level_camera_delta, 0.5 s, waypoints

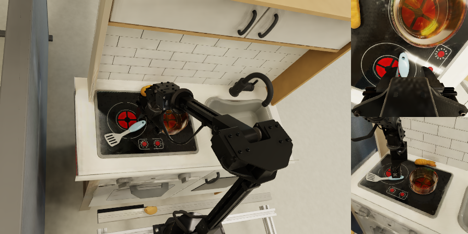R 150 646 320, 0 100 0, 61 0 -79, 37. Camera 765, 30 84 45, 94 -34 0

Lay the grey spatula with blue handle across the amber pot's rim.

R480513500501497499501
